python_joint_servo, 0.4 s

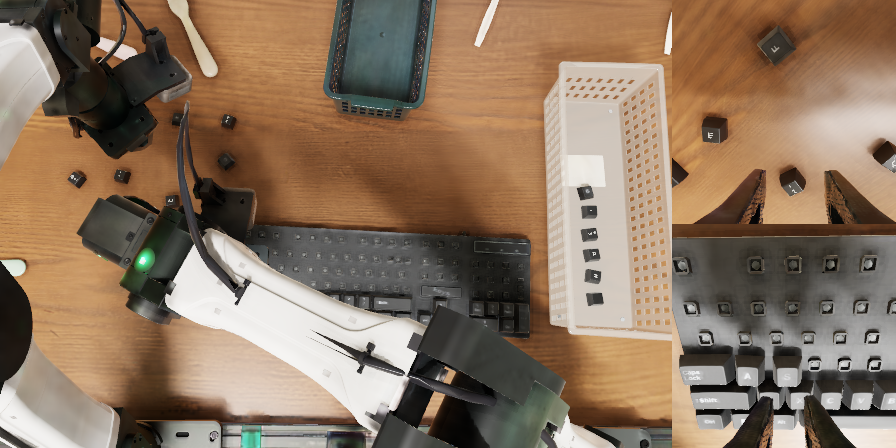R joints 64 128 102 -62 3 66, 205 140 62, 7 1 -100, -4 -100 -2, 16. L joints 2 115 86 -58 1 51, 385 273 74, 4 0 -100, -74 -67 -3, 31. Camera 133 3 719, 21 2 -98, 1 -100 -2
right.servo_j([1.124, 2.226, 1.788, -1.077, 0.059, 1.158])
right.gripper.move(0.016)
left.servo_j([0.037, 2.009, 1.508, -1.014, 0.014, 0.895])
left.gripper.move(0.031)

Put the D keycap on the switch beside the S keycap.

right.servo_j([0.870, 1.856, 1.431, -1.074, 0.038, 0.862])
right.gripper.move(0.017)
left.servo_j([-0.168, 2.028, 1.504, -0.993, 0.007, 0.695])
